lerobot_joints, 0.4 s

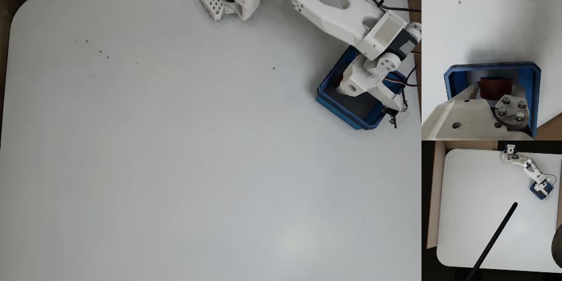R joints -47 44 -42 93 92, 166 188 40, -7 -7 -100, -72 69 0, 43. Camera 363 -49 590, -19 0 -98, 4 100 -1
{"j1.pos": -46.6, "j2.pos": 44.3, "j3.pos": -42.4, "j4.pos": 93.2, "j5.pos": 92.3, "grip.pos": 38}

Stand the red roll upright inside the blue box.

{"j1.pos": -46.4, "j2.pos": 47.5, "j3.pos": -43.6, "j4.pos": 92.7, "j5.pos": 92.5, "grip.pos": 24}
